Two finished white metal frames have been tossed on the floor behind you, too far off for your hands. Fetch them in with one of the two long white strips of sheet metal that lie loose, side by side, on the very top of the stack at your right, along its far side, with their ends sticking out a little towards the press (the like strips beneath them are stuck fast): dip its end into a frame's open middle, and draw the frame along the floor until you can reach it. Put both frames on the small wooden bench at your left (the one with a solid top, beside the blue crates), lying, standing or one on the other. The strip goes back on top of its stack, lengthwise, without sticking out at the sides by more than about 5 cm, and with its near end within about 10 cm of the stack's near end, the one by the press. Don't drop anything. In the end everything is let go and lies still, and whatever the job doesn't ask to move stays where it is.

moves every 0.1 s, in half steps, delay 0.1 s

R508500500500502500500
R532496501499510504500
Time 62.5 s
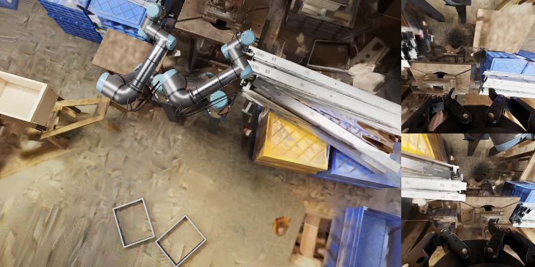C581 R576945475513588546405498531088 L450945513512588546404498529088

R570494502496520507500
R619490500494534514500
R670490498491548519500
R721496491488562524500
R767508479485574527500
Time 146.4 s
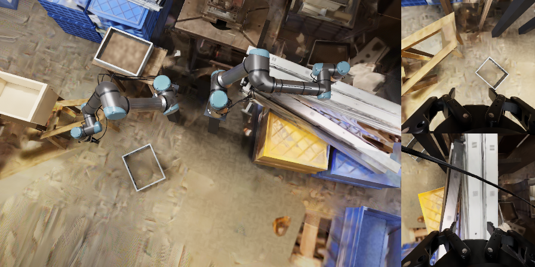C581 R708998414500600500541500591083 L298999331500600500593500463088

L570724369500462500500
L560674401500472500500
L594728380500464500500
L580676410500472500500
L617728396500464500500
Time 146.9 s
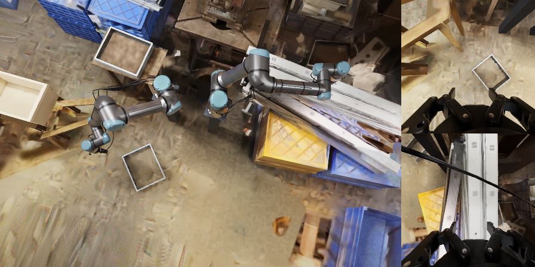C581 R708998414500600500541500591083 L307999313500600500598500479088

L596676424500472500500
L636724416502464499500
L609672439501472498500
L648716437501466498500
L619666457500474500500
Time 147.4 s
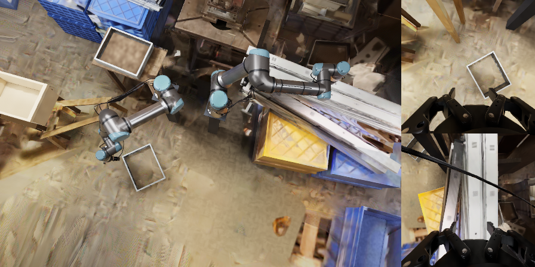C581 R708998414500600500541500591083 L324999301500600500600500496088

L659706459500466500500
L626658473500474500500
L663694479500468500500
L694716493500464500500
L663678500500470500500
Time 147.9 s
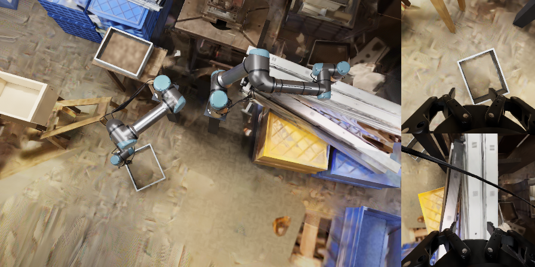C581 R708998414500600500541500591083 L345999295500600500599500511088

L687692513500466500500
L697692531500466500500
L659652528500472500500
L667654542502472499500
L664646554502472499500
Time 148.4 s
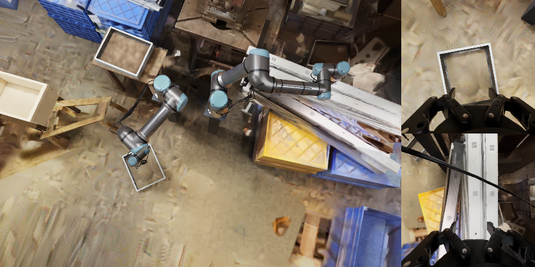C581 R708998414500600500541500591083 L371999298500600500596500528088

L664640562502474499500
L653628565500474500500
L630606560500478500500
L596578549500484500500
L564550533500490500500
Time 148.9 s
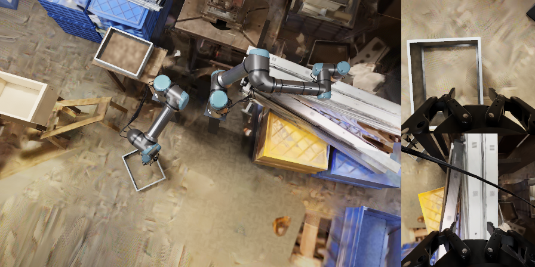C581 R708998414500600500541500591083 L393999306500600500592500540088

L538530522
L520516513
L513508509
L508506506
L506504505
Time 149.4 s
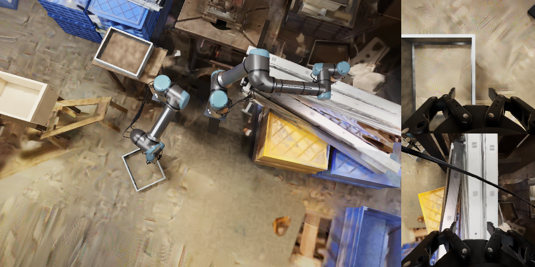C581 R708998414500600500541500591083 L397999308500600500591500542088

L503502503
hold
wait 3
L500512500
L497544497
L495584497
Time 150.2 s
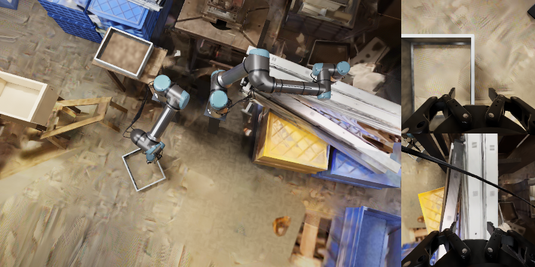C581 R708998414500600500541500591083 L398999308500600500591500542088

L495616497
L496626501
L499610504
L499578504
L499548504
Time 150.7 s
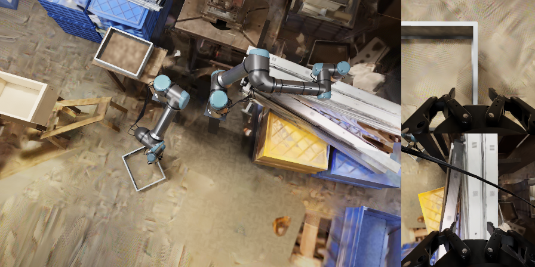C581 R708998414500600500541500591083 L397999308500600500591500542088

L499524502
L498512501
L498504501
hold
hold
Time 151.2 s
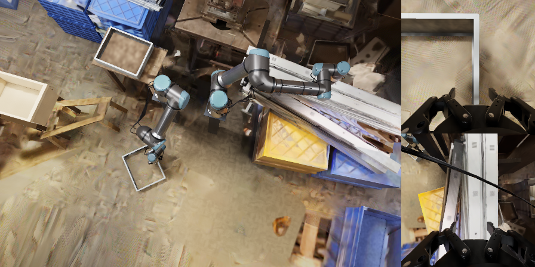C581 R708998414500600500541500591083 L397999309500600500591500542088

hold
hold
L500498500500500500460
L500498500500500500460
L499498498500500500460
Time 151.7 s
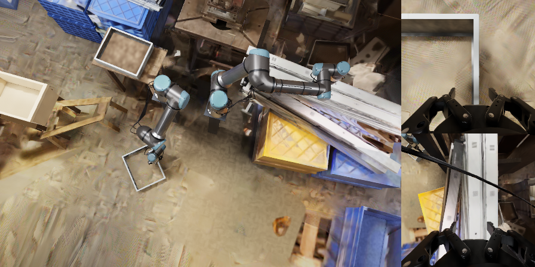C581 R708998414500600500541500591083 L397999309500600500591500542088

L499498496
L499498496500500500460
L499500496500500500460
L499500498500500500460
L500500500500500500460
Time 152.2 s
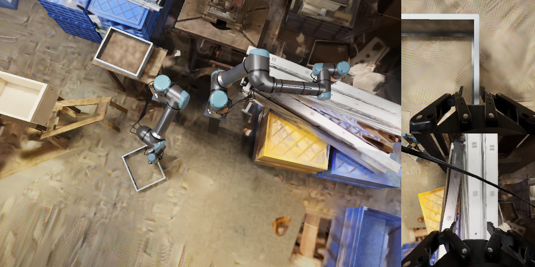C581 R708998414500600500541500591083 L397999309500600500591500542040

L500500500500500500460
L500500500500500500473
L500500500500500500487
L500500500500500500487
L500500500500500500487
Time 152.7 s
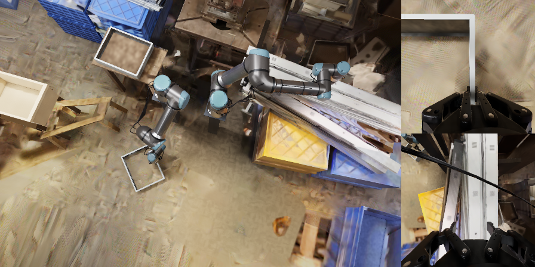C581 R708998414500600500541500591083 L397999309500600500591500542013

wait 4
L500490500
L500480500
L500458500
L500440500
L500402500
L500368500
L499340498
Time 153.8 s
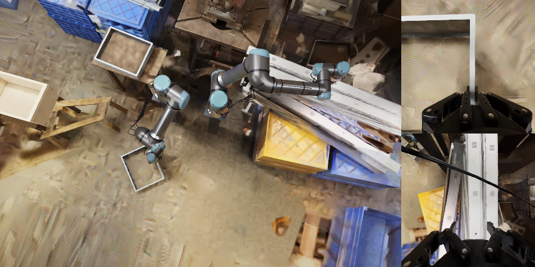C581 R708998414500600500541500591083 L397999309500600500591500542014

L500322500
L500358500
L501354502
L501348502
L499334502
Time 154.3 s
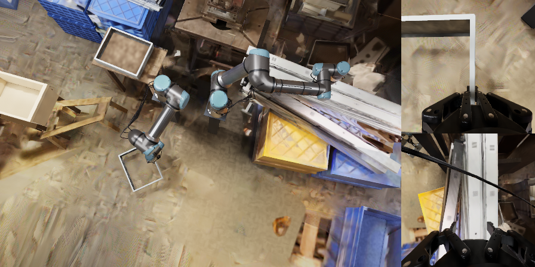C581 R708998414500600500541500591083 L397999309500600500591500542014

L495320504
L495358504
L490356507
L484352511
L477338515500502500490
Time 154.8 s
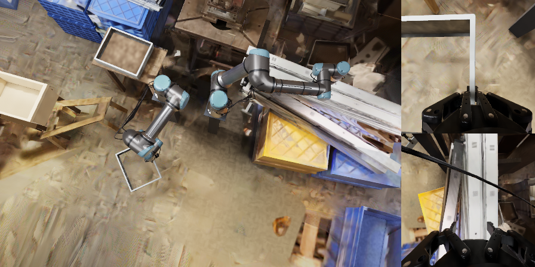C581 R708998414500600500541500591083 L396999309500600500591500542014

L470324519
L476362518
L471360521500504500490
L466356527500506500490
L457344531500506500490
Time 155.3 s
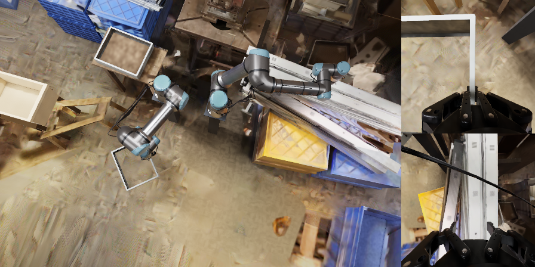C581 R708998414500600500541500591083 L392999312500600500591500541014

L449332538500508500490
L460370533
L455368538500506500490
L452366543500506500490
L444354550500508500490
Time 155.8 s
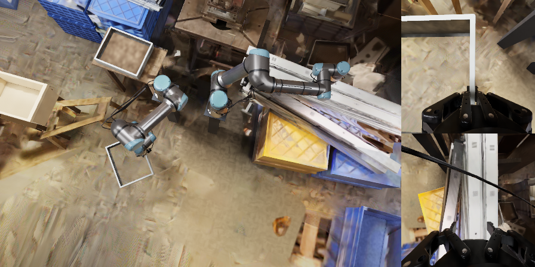C581 R708998414500600500541500591083 L386999316500600500593500538014

L438342558500508500490
L451378546500506500490
L450374550500506500490
L449370555500508500490
L445358560500508500490
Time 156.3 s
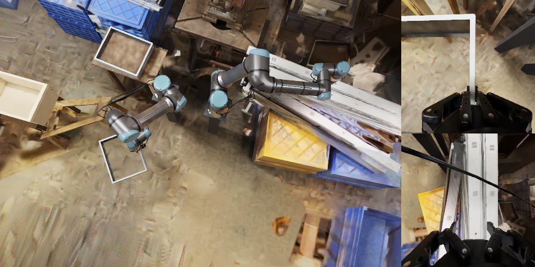C581 R708998414500600500541500591083 L377999323500600500594500535014

L443346567500508500490
L442338571500510500490
L456376557500508500490
L456374557500508500490
L457370561500508500490
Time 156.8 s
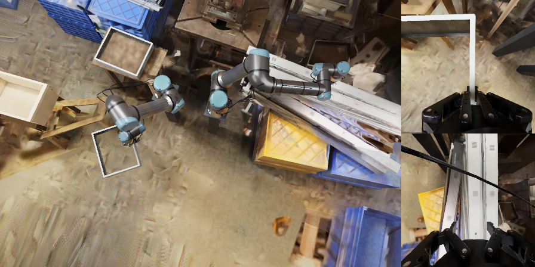C581 R708998414500600500541500591083 L369999332500600500595500530014

L453356566500508500490
L453344572500508500490
L452338577500508500490
L466374560500506500490
L466374562500508500490
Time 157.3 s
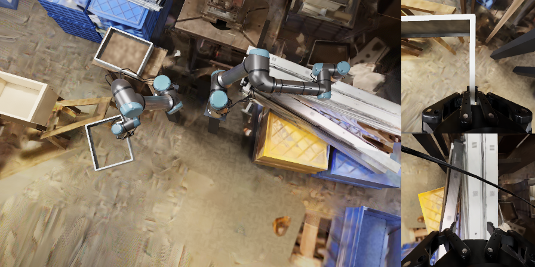C581 R708998414500600500541500591083 L362999342500600500596500526014

L467370564500508500490
L465356571500508500490
L462344576500508500490
L464336582500510500490
L473374562500508500490
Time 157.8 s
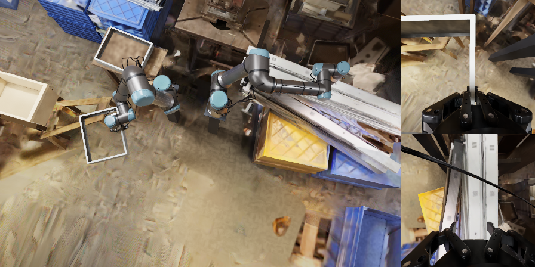C581 R708998414500600500541500591083 L357999352500600500597500523014

L473372562500508500490
L474368566500508500490
L472354573500508500490
L471342579500508500490
L479376563500506500490
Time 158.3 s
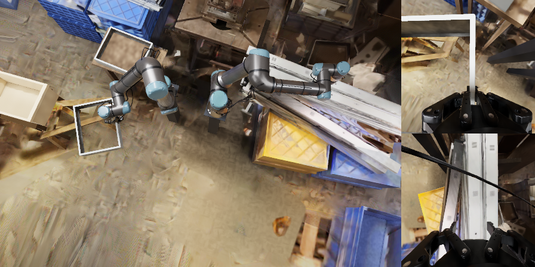C581 R708998414500600500541500591083 L352999362500600500598500519014

L479372564500508500490
L486408546
L491436532
L493462519
L497480509
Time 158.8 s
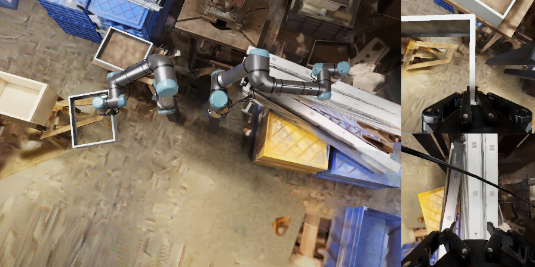C581 R708998414500600500541500591083 L350999370500600500599500515014

L497490505
L497494503
L499496502
hold
hold
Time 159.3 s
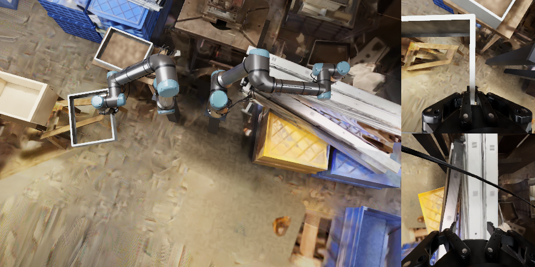C581 R708998414500600500541500591083 L350999370500600500599500515014

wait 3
L497504505
L488506524500502500490
L476510553500506500490
L462518590500510500490
L453524631500516500490
L449530672500520500490
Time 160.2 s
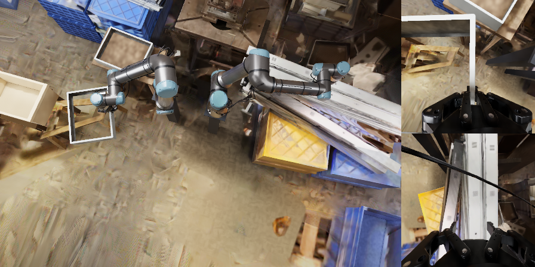C581 R708998414500600500541500591083 L346999378500600500599500512014

L451534708500524500490
L461538743499526498490
L479542769499530498490
L492534713499524498490
L511534726499526498490
